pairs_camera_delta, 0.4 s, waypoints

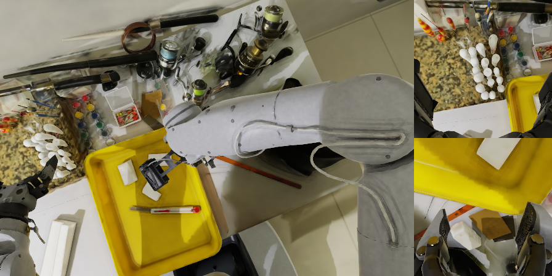R -62 31 825, -14 18 97, -59 -80 6, 82. L -389 53 671, -19 -73 65, 97 -22 4, 121. Camera 907, 1 -10 -99

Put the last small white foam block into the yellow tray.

R: position x=+42 y=-11 z=+1 rotation rx=-1.7 ry=+1.3 rz=+30.9 grip=+1
